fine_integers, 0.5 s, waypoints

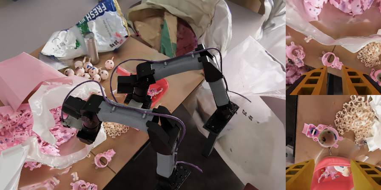R 299 63 125, 15 3 -99, 93 33 15, 59. L 331 318 176, 23 9 -97, 38 -92 0, 19. Camera -165 580 1137, 39 -46 -80, -77 -64 0
29923,6277,12533,17501,24777,1744,5867,33120,31781,17646,-30149,-6028,-3769,1906

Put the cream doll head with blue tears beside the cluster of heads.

29029,6887,10896,17503,25890,1135,5962,33123,31776,17642,-30155,-6022,-3773,1966
